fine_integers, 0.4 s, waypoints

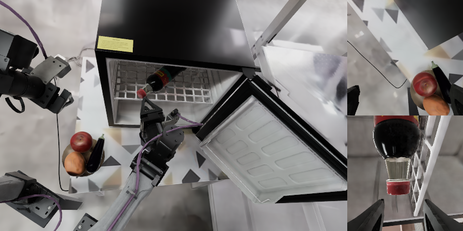R 401 -45 304, 66 73 -15, -8 -13 -99, 40. L 281 190 311, 48 -2 -88, -3 -100 1, 90. Camera 115 -163 871, 48 4 -88, 47 -85 22
40064,-4482,30440,-16455,6052,-5607,4019,28101,18996,31096,30275,-458,7803,8960

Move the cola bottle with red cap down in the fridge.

40706,-4479,30954,-16393,5922,-5878,4018,28099,18993,31104,30274,-460,7805,8960
